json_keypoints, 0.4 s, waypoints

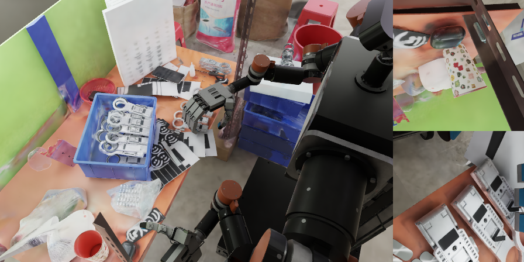R 436 -98 26, -5 15 -99, -89 -45 -2, 81, tips -100 -52 144, -127 -151 145, -97 -164 142, -70 -182 139. L 386 485 148, 94 2 -33, -13 95 -30, 144, tips -105 35 147, -157 204 127, -127 222 126, -95 234 127. Camera 128 617 1039, 28 -53 -80, -88 -47 0
{"right": {"points": [441.9, -115.1, 144.9, 481.6, -75.1, 27.5, 391.3, -120.2, 25.1], "thumb": [-99.7, -51.6, 143.7], "index": [-127.1, -151.3, 144.8], "middle": [-96.9, -164.4, 142.2], "ring": [-70.1, -182.1, 139.2]}, "left": {"points": [272.7, 482.6, 188.1, 375.2, 563.0, 123.5, 396.3, 407.5, 172.6], "thumb": [-104.6, 35.3, 147.1], "index": [-156.8, 204.5, 127.2], "middle": [-127.0, 221.8, 126.3], "ring": [-94.5, 234.4, 126.7]}}

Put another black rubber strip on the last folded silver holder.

{"right": {"points": [439.3, -118.1, 143.6, 484.0, -76.6, 26.2, 384.4, -126.4, 23.5], "thumb": [-99.8, -50.6, 144.1], "index": [-129.4, -154.5, 144.7], "middle": [-99.6, -168.4, 142.2], "ring": [-72.1, -185.5, 139.3]}, "left": {"thumb": [-104.5, 35.5, 147.1], "index": [-157.1, 204.9, 126.9]}}
